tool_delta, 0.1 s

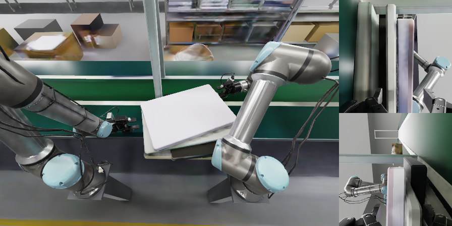R 301 641 643, -95 0 -31, 0 100 0, 70. L -193 639 404, 99 -1 13, 0 -100 -1, 70. Camera 744, -1 80 60, 100 1 0

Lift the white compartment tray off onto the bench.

R522500498500498500499 L500499499500500500501
